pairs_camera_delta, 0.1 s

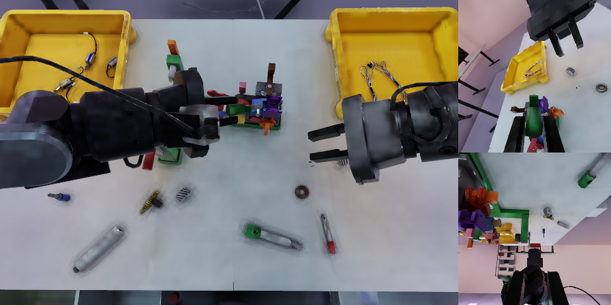R 134 -8 391, -78 18 60, -1 96 -29, 21. L 3 -66 387, 90 -19 40, 6 95 30, 16. Camera 602, 0 -29 -96

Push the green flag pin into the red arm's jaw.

R: position x=+0 y=+0 z=+0 grip=+1 | L: position x=+1 y=+0 z=+0 rotation rx=+0.0 ry=+0.5 rz=-0.2 grip=-16
